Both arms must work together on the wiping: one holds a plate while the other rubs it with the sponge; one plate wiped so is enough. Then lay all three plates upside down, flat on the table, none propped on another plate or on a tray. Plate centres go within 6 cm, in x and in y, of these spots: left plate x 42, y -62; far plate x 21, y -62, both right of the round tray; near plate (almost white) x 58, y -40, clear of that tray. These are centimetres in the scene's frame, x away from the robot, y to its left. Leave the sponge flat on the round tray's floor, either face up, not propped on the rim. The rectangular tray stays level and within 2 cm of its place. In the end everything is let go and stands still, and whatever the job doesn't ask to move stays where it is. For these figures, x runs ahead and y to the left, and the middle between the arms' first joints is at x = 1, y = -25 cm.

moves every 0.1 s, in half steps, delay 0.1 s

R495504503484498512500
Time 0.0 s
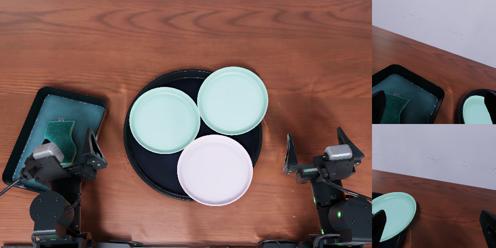C571 R570672305492504600599486509099 L441679303487516598594471517098

R490508506467496522500
R482504513439498543500
R472482519426500560500
R465480530416510571482
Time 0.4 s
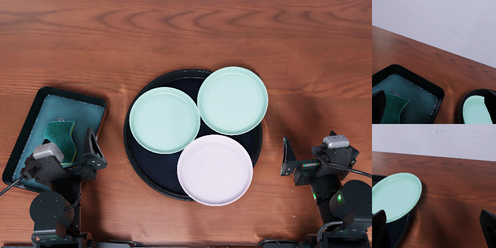C571 R568680306489539592599504510099 L441679303487516598594471517098

R461488540412520575482
R458500551410532572460
R455510557409540566463
R453530563428538552469
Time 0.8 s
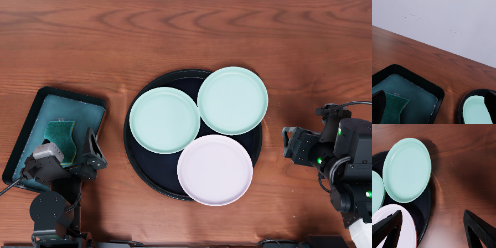C571 R564684309481576562594533488056 L441679303487516598594471517098

R454546567450534537486
R460544554475522524495
R468532552493514516500
R479506538503508510500
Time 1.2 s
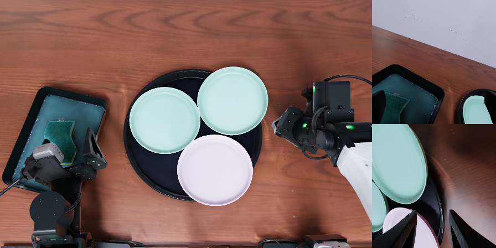C571 R558696316475589538584539462034 L441679303487516598594471517098

R484496521503504505500
R489490513503502505500
R490490515
R492490514
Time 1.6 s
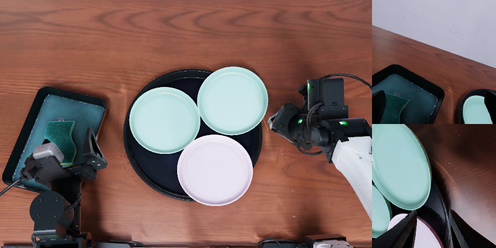C571 R557697318475589538582541460034 L441679303487516598594471517098

R492490514
R493492511
R493490511
R494490510
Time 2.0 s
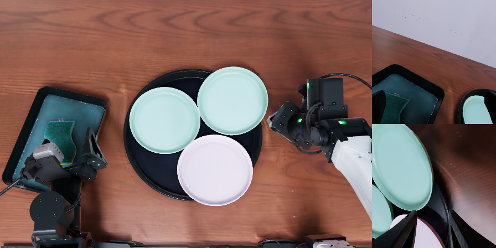C571 R556697319474588539582542460034 L441679303487516598594471517098

R498490508
R499494505
R499496503
hold
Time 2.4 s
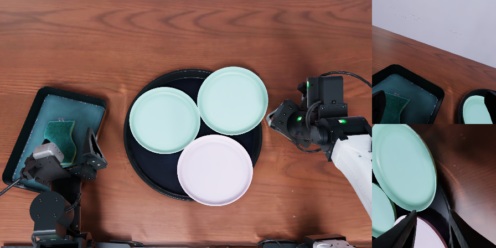C571 R556696320473588540581543461034 L441679303487516598594471517098

hold
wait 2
R498516508
R496532516
R494556525
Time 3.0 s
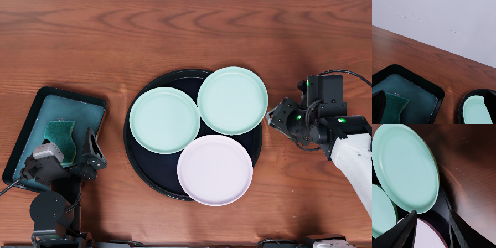C571 R556696322473587542581544462034 L441679303487516598594471517098

R491574524497500499500
R492578514493500500500
R496576498490502499500
R496566489490502499492
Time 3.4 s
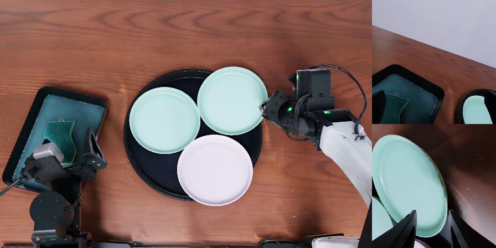C571 R553705331472585545581546464034 L441679303487516598594471517098

R496556486490502499492
R496552486489502497490
R498550485489502497494
R500546481488502495490
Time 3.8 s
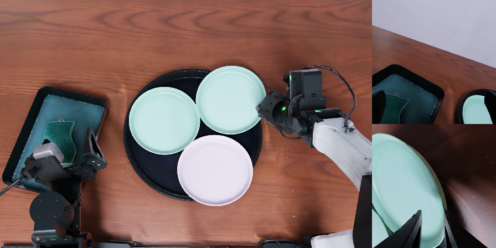C571 R551708332471584545581547464022 L441679303487516598594471517098

R506538478488502495493
R507526480492502495500
R507522480493502497500
R507522480493502497500
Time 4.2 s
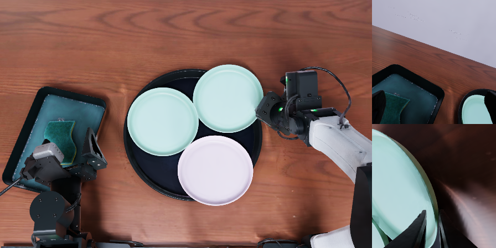C571 R551711332471586543581546463014 L441679303487516598594471517098

R507522480493502497500
R506520483493502497486
R505514488496502498486
R506508494499502498495
R506508494
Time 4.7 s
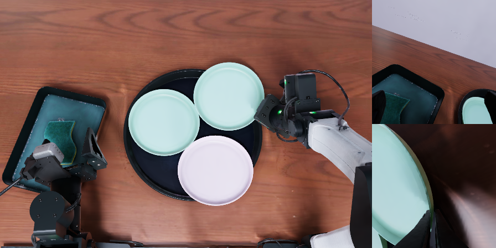C571 R551712331471586542581545462006 L441679303487516598594471517098

R507508491
R509490495
R512472497
R516440507
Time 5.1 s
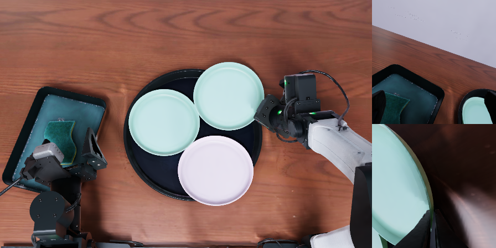C571 R551712330471586542581545462006 L441679303487516598594471517098

R515410521
R513400537510498501496
R508396549520498502496
R501412548523496503496
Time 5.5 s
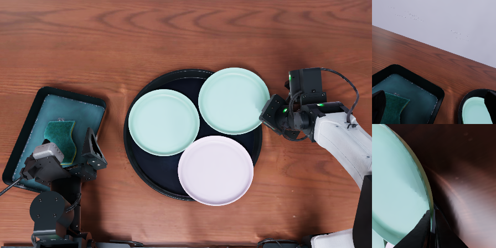C571 R554707327475591533581539456006 L441679303487516598594471517098

R497430539521496504496
R499442533518496503496
R498444532516496504496
R498444532516496504496
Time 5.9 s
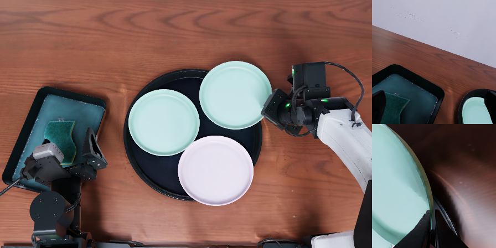C571 R554705328475590535581539457006 L441679303487516598594471517098

R496444533518496503496
R495452526516496504496
R495470515509496504496
R497488507
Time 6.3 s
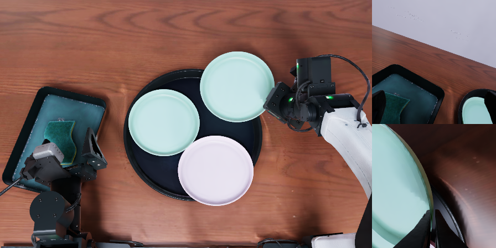C571 R554699332474588541581543461006 L441679303487516598594471517098

R497498502
hold
hold
hold
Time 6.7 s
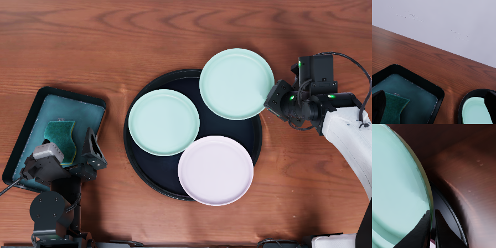C571 R554698333473587541581544462006 L441679303487516598594471517098

hold
hold
R511482503503500493496
R523460503506498487496
R549424504514494469496
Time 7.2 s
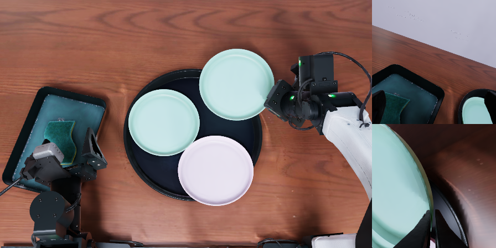C571 R554697332473588539582542462006 L441679303487516598594471517098

R573392505522490454496
R610400502527484424496
R640422496530480398496
R656456477518482378496
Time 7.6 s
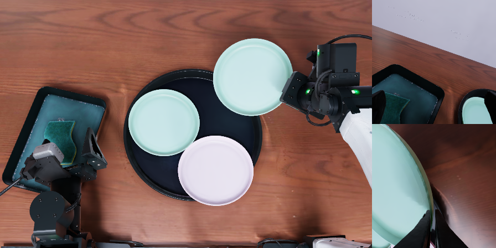C571 R564682332489587548592528471006 L441679303487516598594471517098

R666476462506486366496
R667492440490494362496
R668494423476502358496
R659482403464512361496
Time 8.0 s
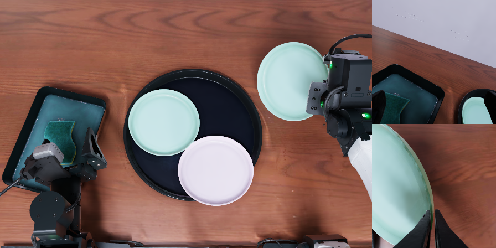C571 R586676329534573559594472480006 L441679303487516598594471517098

R650472385453522363496
R633466363443534369496
R618462346434546374496
R591482348432552394496
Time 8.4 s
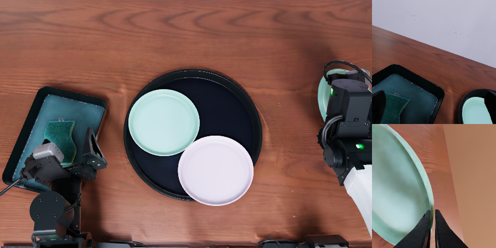C571 R608670314580540545551415485006 L441679303487516598594471517098

R570500351433556412496
R543534388450544439496
R525558420463532461496
R513560448473520479496
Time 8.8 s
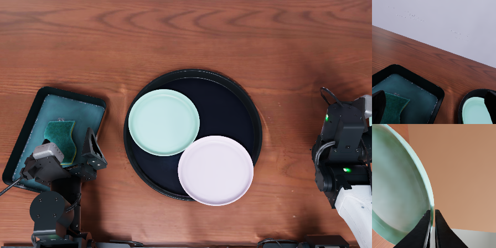C571 R616672300596516523518402496006 L441679303487516598594471517098

R509556460477516485496
R506544466485512490496
R505542469488512491496
R505542469490510492496
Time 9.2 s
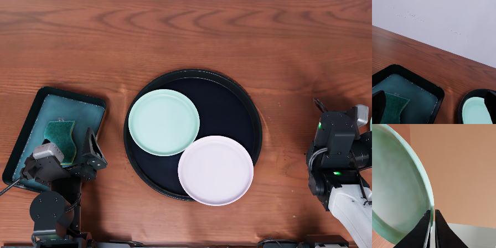C571 R617677298597515521515401501006 L441679303487516598594471517098

R505544469489510493496
R503542470485508495496
R501540471482506497496
R501542471482504501540
